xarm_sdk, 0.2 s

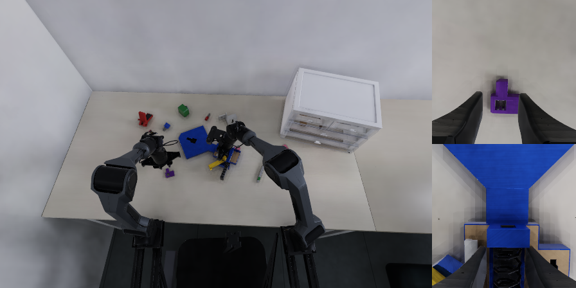R 373 12 37, 9 24 -97, 94 -35 0, 32. L 275 266 56, 0 0 -100, 31 -95 0, 30. Camera -93 13 992, 46 2 -89, 3 -100 -1
right.set_servo_cartesian([373.3, 11.9, 36.9, 180.0, -15.1, 69.6])
right.set_gripper_position(280)
left.set_servo_cartesian([274.9, 266.5, 56.0, 180.0, -0.2, 18.1])
left.set_gripper_position(258)

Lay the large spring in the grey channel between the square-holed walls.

right.set_servo_cartesian([373.4, 9.5, 37.8, 180.0, -14.4, 69.3])
right.set_gripper_position(324)
left.set_servo_cartesian([274.8, 266.3, 56.0, 180.0, -0.1, 18.1])
left.set_gripper_position(266)
